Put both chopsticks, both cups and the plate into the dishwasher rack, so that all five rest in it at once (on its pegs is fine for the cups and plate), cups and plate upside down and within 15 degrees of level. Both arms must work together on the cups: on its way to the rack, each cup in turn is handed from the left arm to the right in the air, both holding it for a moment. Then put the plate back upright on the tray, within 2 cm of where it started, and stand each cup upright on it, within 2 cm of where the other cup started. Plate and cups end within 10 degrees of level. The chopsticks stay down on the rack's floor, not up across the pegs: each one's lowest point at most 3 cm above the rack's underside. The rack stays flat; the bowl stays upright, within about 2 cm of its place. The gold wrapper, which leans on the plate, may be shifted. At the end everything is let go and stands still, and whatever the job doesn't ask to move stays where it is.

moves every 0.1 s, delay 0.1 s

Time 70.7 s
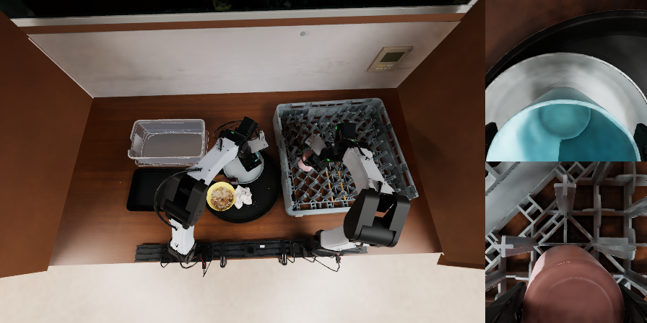C569 R571705331468591528566500575063 L508709334527595514547499412095

R499502498 L502498501
R499502498 L502498501
R499502498 L502498501
R499502498 L502498501
R499502498 L501498501
R499502498 L501498502
R500502498 L501498502
R500502499 L501498502
L501498502
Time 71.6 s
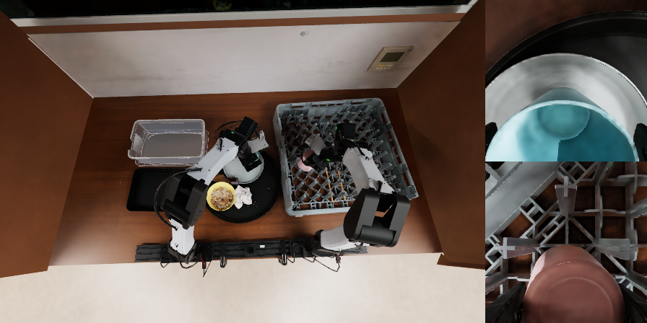C569 R571705331468590528566501575063 L508709333528595513547499412095

L501498502
L501499502
L501498502
L501498502
L501497502
L501498502
R500501499499500500520 L501498502501501500460
R500501499500500500520 L501498502501501500460
R500501499500500500517 L501497502501501500460
R500498500 L501497502501501500460
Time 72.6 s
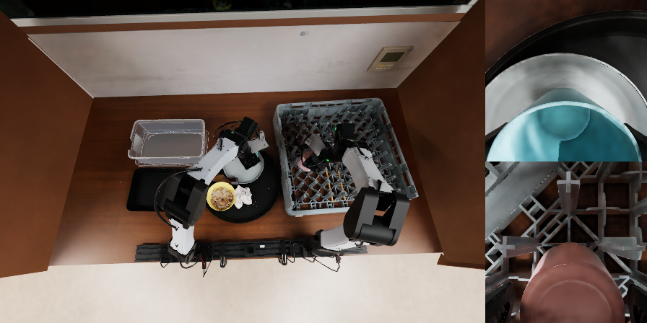C569 R570707330467591526567502575081 L508709333528595513547499412074

R501496502 L501498502501501500460
R501495503 L501498502
R501495503 L501497502
R501495503 L501498502
R501491504 L500493502
R501487505 L500488502
R501475506 L501475502
R502462510503499500500 L501465502
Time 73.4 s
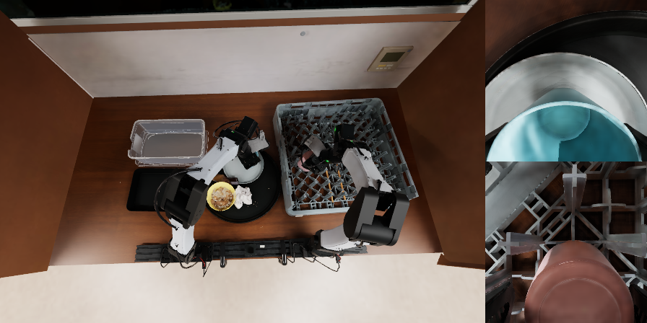C569 R570706328467591524567505574082 L508707333527596512547498412074

R502447514505500500500 L502453504503500499490
R503437517508500499500 L502445504503500498490
R499439514507501502500 L502443504503499496490
R496442512506502505500 L502447504502497493490
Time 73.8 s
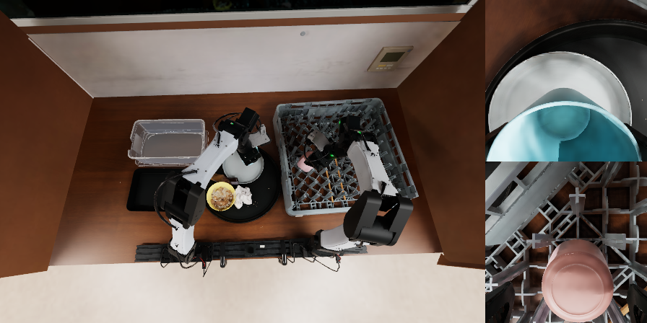C569 R570693329465592520567509574082 L508693333527596511547497412074

R490452508503505510500 L501459500499494489490
R486461506501507514500 L499467499496492486490
R483470504498509517500 L495473497493489483490
R481474503496510520500 L496471496492488479490
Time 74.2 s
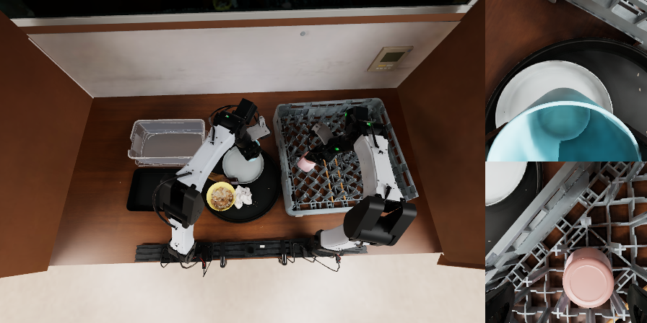C569 R566684328456588519569520569082 L508687334535593507552487416074

R479475503495510521500 L497470494492487477490
R479475502495511522500 L498473490491487477490
R478474503496511522505 L498478487489488477490
R478473501495511522505 L498480486487488477490
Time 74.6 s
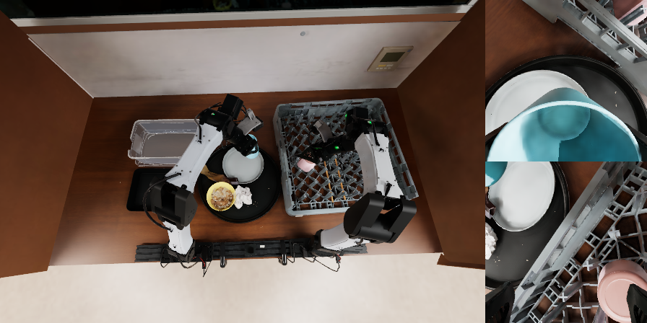C569 R559680327440578517570541558084 L508681335553584507559469425074

R477475498493511523500 L497480486487488477490
R477477496492510523500 L497478486487488477490
R477478494492510524500 L498477485487488477490
R476477494492510524500 L498477485487488477490
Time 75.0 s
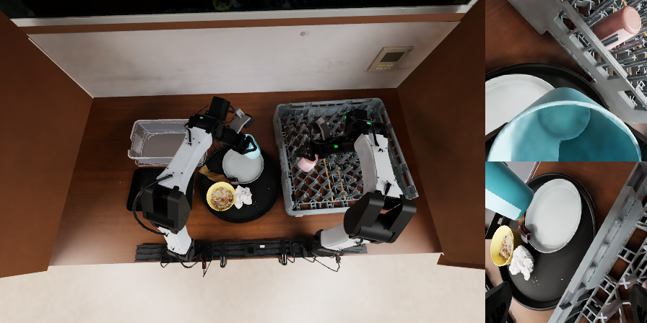C569 R552677326425565515564563545086 L507678334569572506559448439074

R476475494493511523500 L497478485487488477490
R476471494494511523500 L496479485486488477490
R477468492494511523505 L496479484485489477490
R475469491492510524505 L496479483484489477490
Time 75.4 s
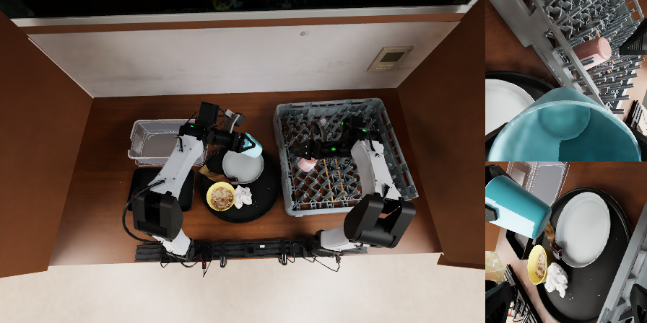C569 R546674325415549521553579530088 L506675334582555511553430452074

R473470490491509524500 L496480483484489477490
R472471488488508525500 L495481483483489478490
R473472486486508526500 L494482482481489478490
R474473484483508526500 L493484483480489478490
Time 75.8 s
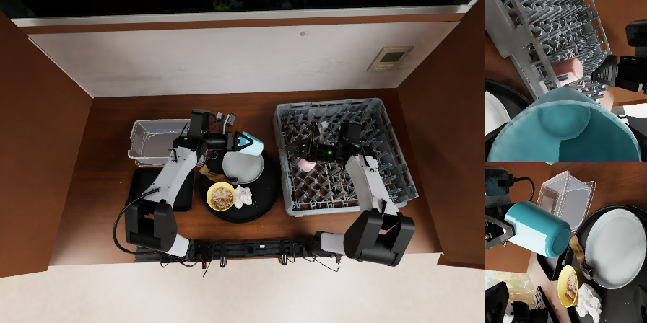C569 R539670325409529531537589526090 L505670333591536518541416464074

R474475481477507527500 L493486483479489478490
R475478481472506527500 L493488483478489478490
R476485484470505524505 L493491484476490479490
R478490489471505520505 L492494486476491482490
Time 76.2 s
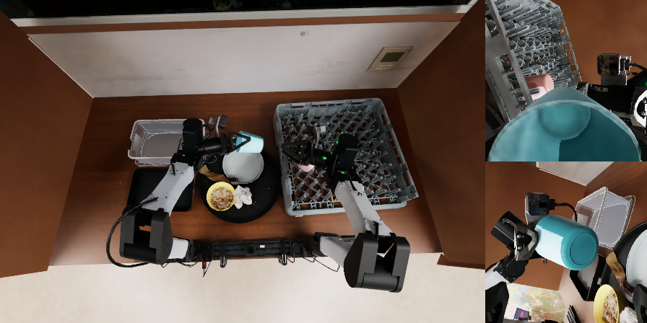C569 R531663321406507534514597519092 L504664332595516526522406476074

R483492496477506515500 L493496488478492485490
R487491501484507510500 L493496490483493488490
R489490504491506506500 L494496493487493491490
R490489505497506504500 L494497495489493492490
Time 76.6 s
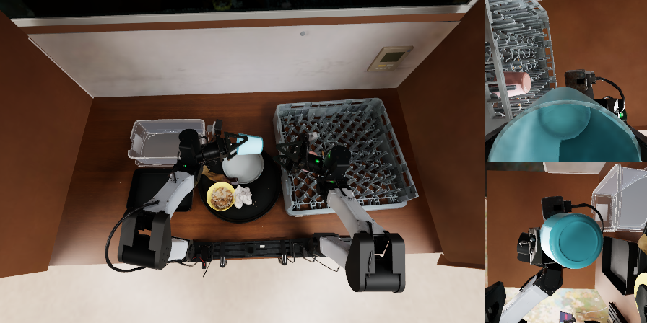C569 R525663319406503534502600497094 L504663329595507529509401492074

R491488505500505503500 L494497496492493493490
R493491505501505502500 L494498497493494495490
R493491505502505501500 L495498497494494495490
R492492505503504500500 L495496497496494495490
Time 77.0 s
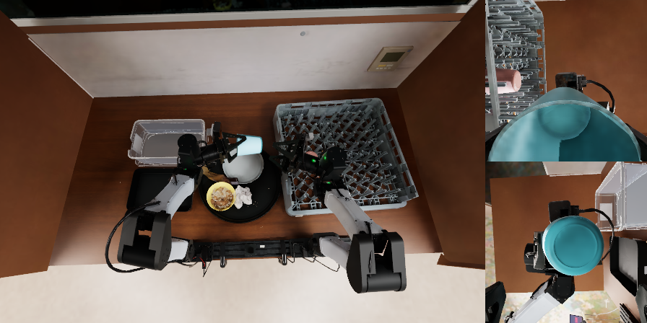C569 R523662319406501535499600494094 L503662329595503532503400499074

R494492505504504500500 L495498496496494497490
R497492505504504500500 L496499496497495498490
R499492505505504500500 L496498497499496499490
R499491504505503500500 L496498497500497500490
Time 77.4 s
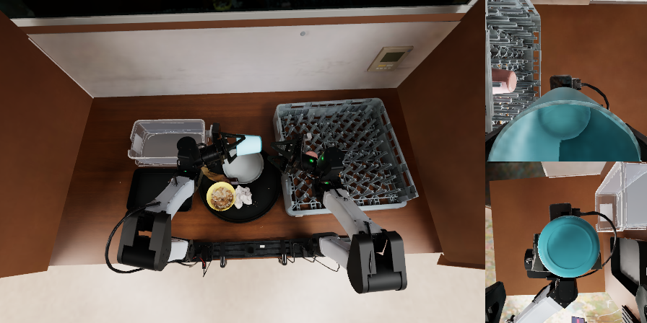C569 R522662319407502536499600494094 L502662329594501534501400503074

R499492503505503500500 L497498497501497500490
R498492503504503500500 L497498496501497500490
R498492503504503500500 L497498496501497500490
R499492503505503500500 L497498497501497500490
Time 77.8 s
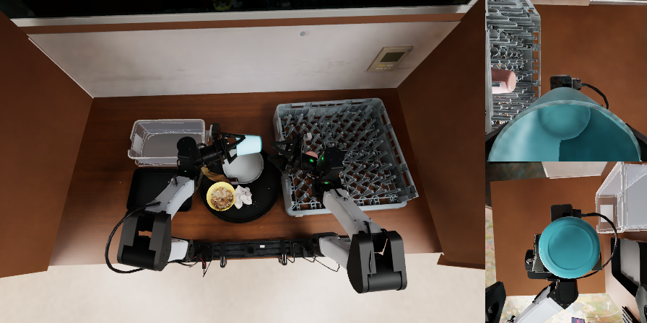C569 R522662320407501536499600494094 L502662329594501534500400503074

R499492503505503500500 L497498496501497500490
R499492503505503500500 L497498496501497500490
R499492503504503500500 L497498496501497500490
R499493503504503500500 L497498496501497500490
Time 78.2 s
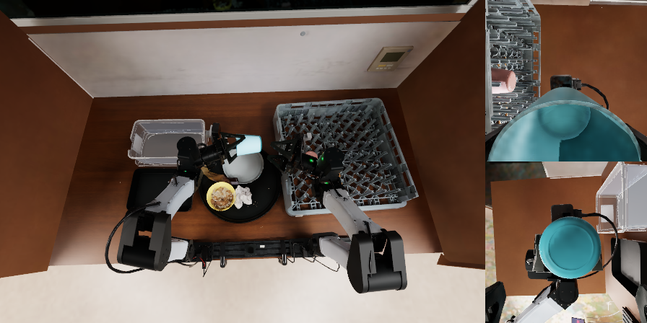C569 R522662320407501536499600494094 L502662329594501534500400503074

R499492503504503500500 L497498496501497500490
R499492503504503500500 L498498498
R499492503505503499500 L498499499
R499492503505503499500
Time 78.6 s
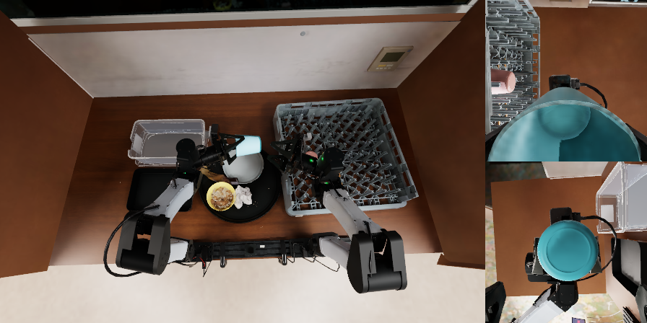C569 R522662320407501536499600494094 L502661328593501536500400503074

R499492503505502499500
R499491503506502500500
R499491503506502500500
R499491503505502499500
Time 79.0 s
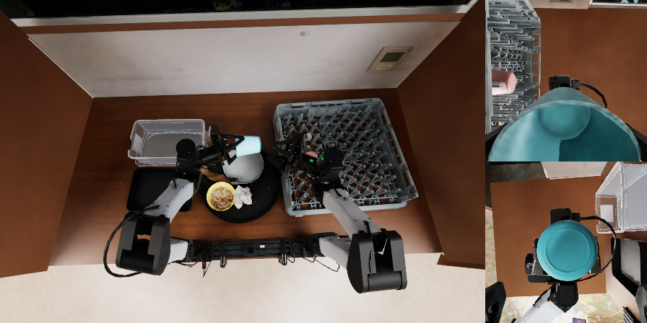C569 R522662320407501536499600494094 L502661328593501536500400503074

R499492502505502499500
R499491502505502499500
R499489502507502500500
R499489502507502500500
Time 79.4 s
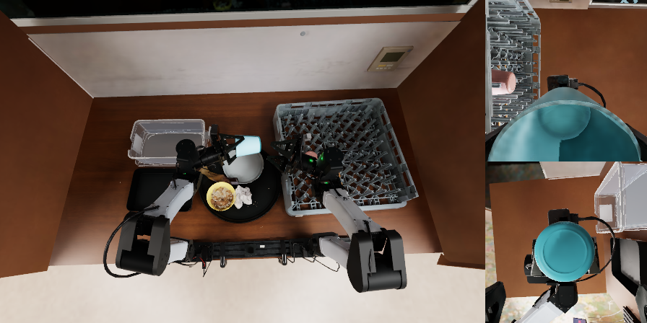C569 R522663320407502536499600492094 L502661328593501536500400503074

R499489502506502500500
R499491502505502499500
R499491502505502499500
R499491502505502499500
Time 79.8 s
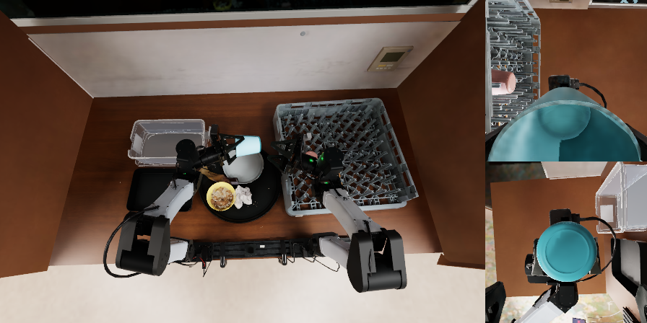C569 R522663320407502536499600492094 L502661328593501536500400503074

R499489502506502500500
R499489502507502500500
R499489502506502500500
R499491502505502499500
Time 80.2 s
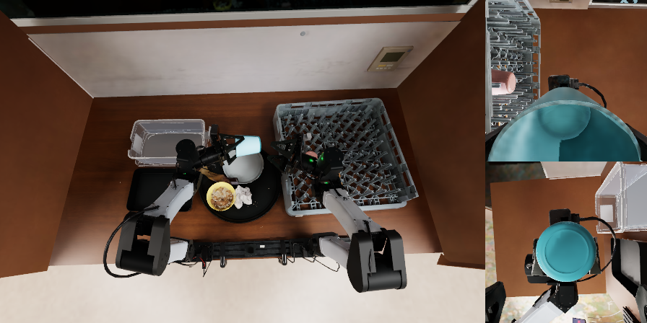C569 R522662320407501536499600493094 L502661328593501536500400503074

R499491502505502499500
R499490502506502499500
R499489502507502500500
R499489502507502500500
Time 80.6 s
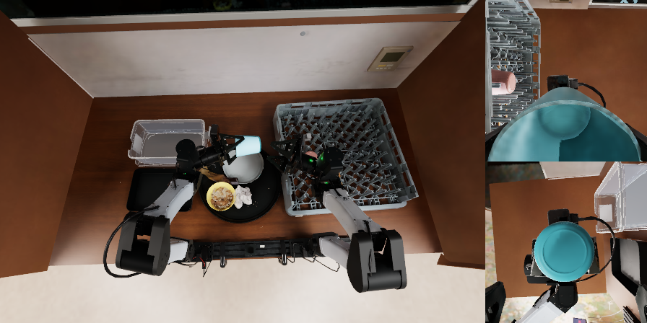C569 R522663320407502536499600492094 L502661328593501536500400503074

R499489502506502500500
R499491502505502499500
R499491502505502499500
R499491502505502499500
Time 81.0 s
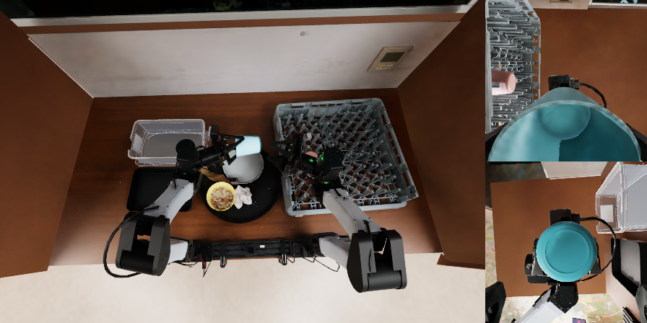C569 R522663320407502536499600492094 L502661328593501536500400503074

R499489502506502500500
R499489502507502500500
R499489502507502500500
R499490502505502499500
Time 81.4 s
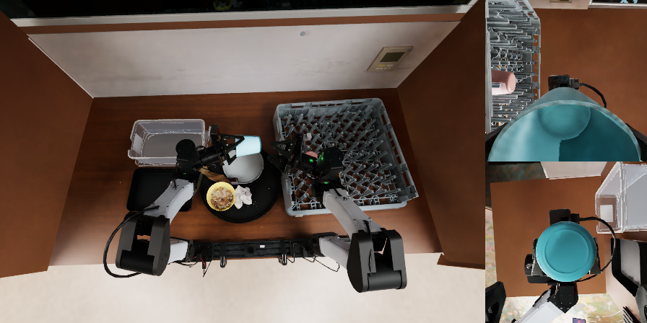C569 R522662320407501536499600494094 L502661328593501536500400503074

R499491502505502499500
R499490502506502499500
R499488502507502500500
R499488502507502500500
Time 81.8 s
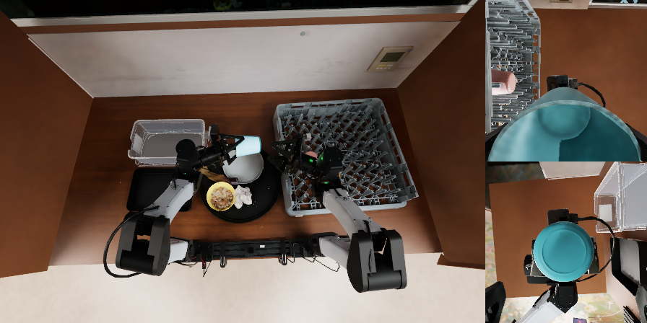C569 R522663320407502536499600492094 L502661328593501536500400503074

R497489503507503500500
R495490504507503499500
R490491507507503499500
R487491510508504499500
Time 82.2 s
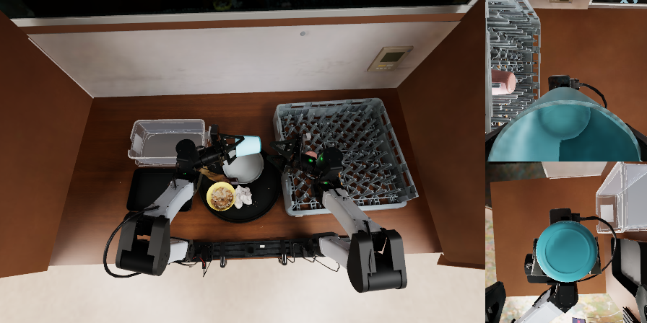C569 R520663320407502536499600493094 L502661328593501536500400503074

R483489513509504499500
R481485516510505500500
R487482515511505500500
R488479516511505500500
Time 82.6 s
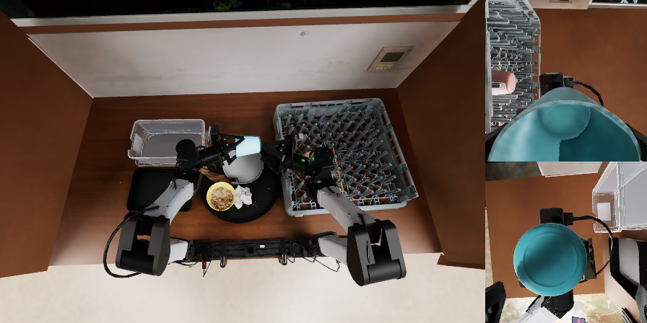C569 R515666321407503536500600492094 L502661328593501536500400503074

R488479515510505500500
R486479515510504500500
R490479513510504500500
R492479513510504500500
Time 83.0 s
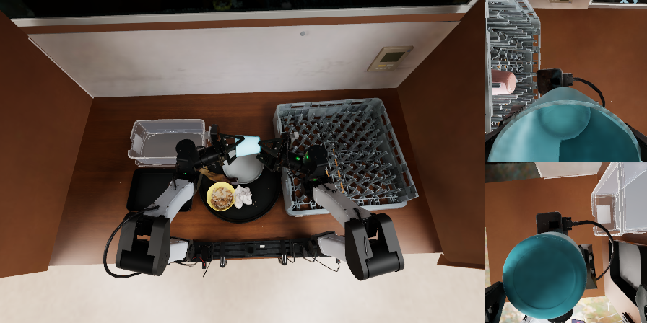C569 R511666323407503536500600491094 L502661328593501536500400502074

R491480511510503501500
R490481511509503501500
R491482510508503501500
R492484509507502501500
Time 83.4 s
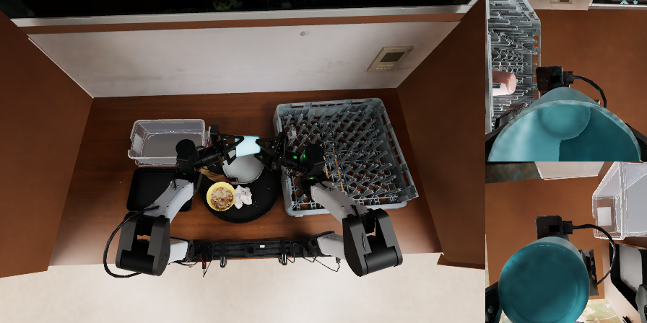C569 R509666324407503537500600493095 L501661328593501537500400503074

R492485508506502501500
R493485508506502501500
R494485507506502501500 L501499499
R495485506506502500500 L502499499
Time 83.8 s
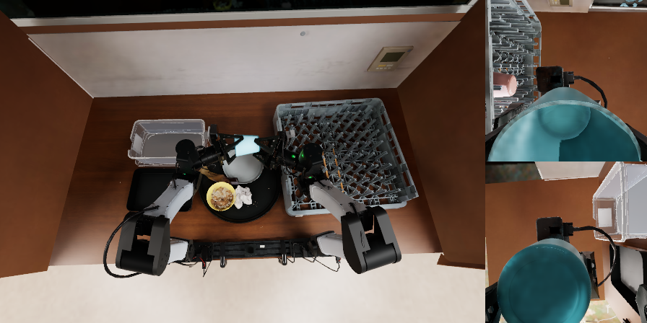C569 R509666325407503537500600493095 L501662329592501538501400503074

R495485506506502500500 L502499499
R495485506506502500500 L502499499
R495485505506502501500 L501499499
R495485505506502501500 L501499499
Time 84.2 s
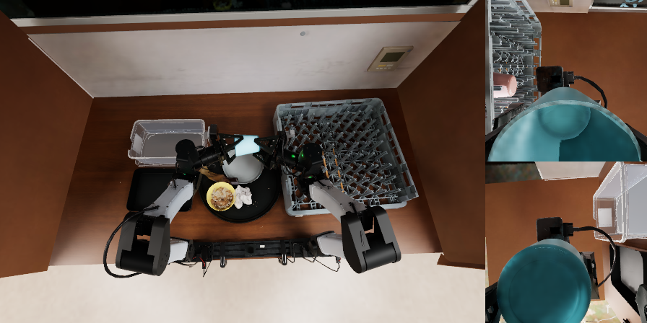C569 R508666325407503537500600493095 L501662329593501538500400503074

R495485505506502500500 L501499499
R496485505506502500500 L501499499
R496485505506502500500 L501499499
R495485505506502501500 L501499499
R496485505506502500500 L501499499
R496485505506502500500 L501499499
R496485505506502501500
R496485505506502500500
R496485505506502500500
R496485505506502500500
R496485505506502501500
R496485506506502500500
R496485506506502500500
R496485506506502500500
R496485505506502501500
R496485505506502501500
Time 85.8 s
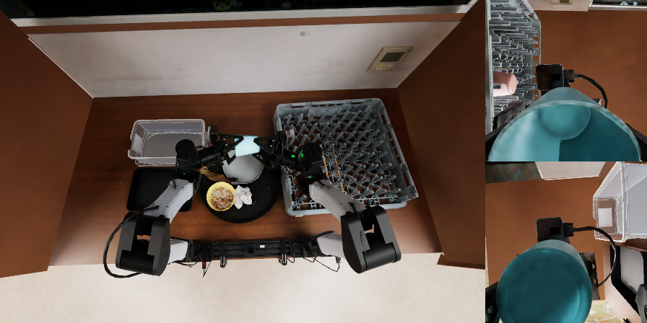C569 R508666325407503537500600493095 L501661328593501537500400503074

R496485505506502500500
R496486506506502500500
R497485506506502500500
R497485506506502500500
R496485506506502500500
R496485505506502500500
R496481507508503501500
R495477509509504501500
R495477509509504501500
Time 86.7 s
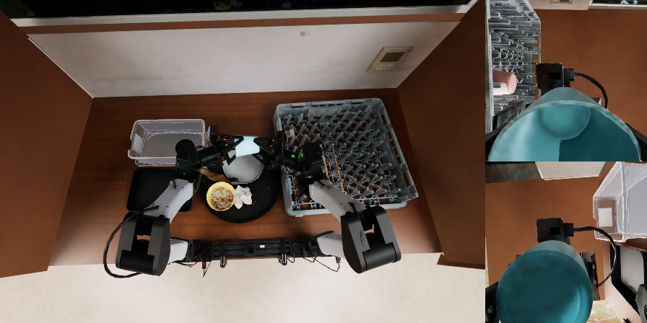C569 R508666325407503537500600493095 L501661328593501537500400503074

R495477509509503501500
R497481507508503501500
R498485505506502500500
R499487504505502500500
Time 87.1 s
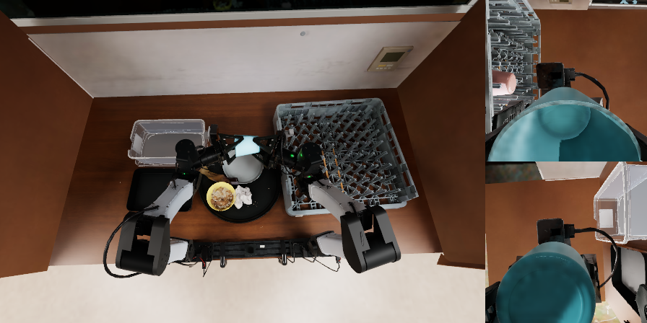C569 R508666325407502537500600493095 L501661328593501537500400502074

R499487504505502500500
R499487504506502500500
R499487504506502501500
R499487504506502500500
R499487504505502500500
R499487504505502500500
R499487504506502500500
R499487504506501501500
R499487504506502501500
R499487504505502500500
R499487504505502500500
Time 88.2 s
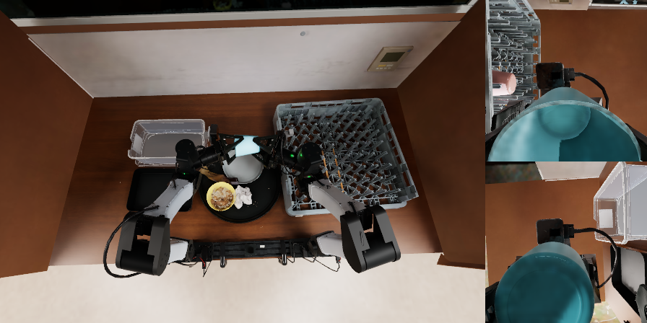C569 R508666326407502537500600493095 L501661328593501537500400502074

R499487504505502500500
R499486504506502500500
R499486504506502501500
R499486504506502500500
R499487504505502500500
R499486504506502501500
R499486504506502501500
R499487504505502500500
R499487504505502500500
R499486504506502500500
R499486504506502500500
R499486504506502500500
R499486504506502500500
R499486504506502501500
R499486503506501501500
R499483504507502501500
R499479505508502501500
R498479505508502501500
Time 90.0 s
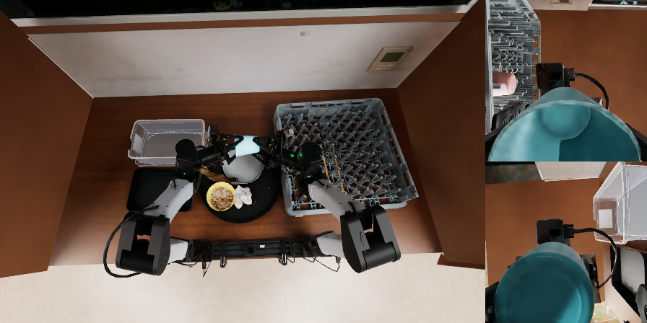C569 R508666326407502537500600493095 L501661329593501537500400502074

R499480504508502501500
R499486502506502501500
R499490501504501500500
R499492500504501500500
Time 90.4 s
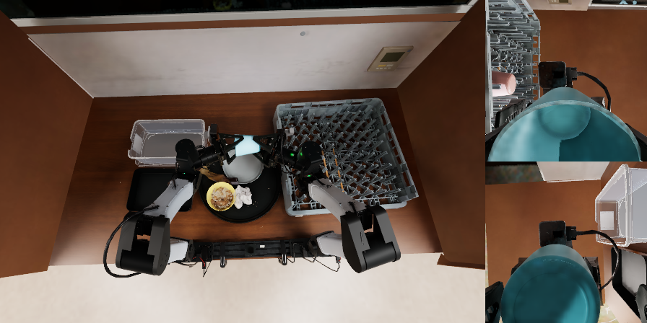C569 R508665326407502538500600494095 L501661329593501537500400502074

R499491500504501501500
R499489500505501501500
R499490500505501501500
R499490500504501501500
R499490500504501501500
R499490500504501501500
R499490500504501501500
R499490500504501501500
R499490500504501501500
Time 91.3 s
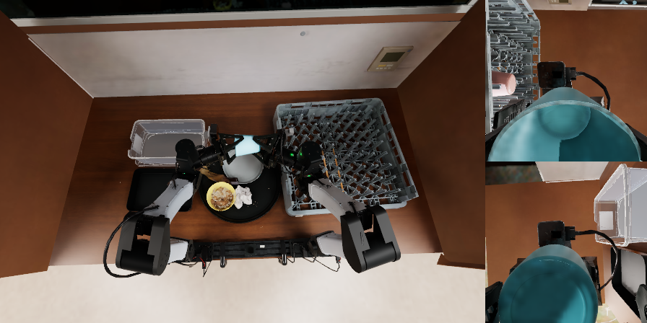C569 R507665326407502538500600494095 L501661329593501537500400502074

R500492500504500500500
R500494501
R500495501
R500495501
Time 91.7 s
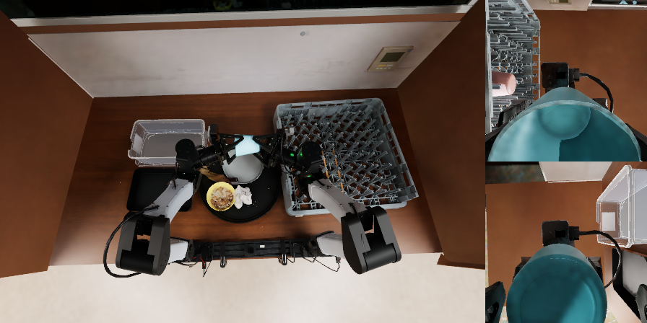C569 R507664326408501538500600496095 L501661329593501537500400502074

R500495501
R500495501
R500495501
R500496501
hold
